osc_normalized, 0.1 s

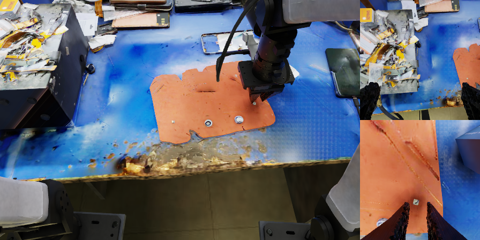R 311 -141 28, 2 0 -100, 16 -99 0, 23. L 275 273 318, 49 -1 -87, 0 -100 1, 94. Camera -82 -3 545, 53 6 -85, 6 -100 -3

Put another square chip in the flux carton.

[0.002, -0.001, -0.013, 0.003, -0.004, 0.000, 0.51, 0.000, 0.000, 0.000, 0.000, 0.000, 0.000, -1.00]
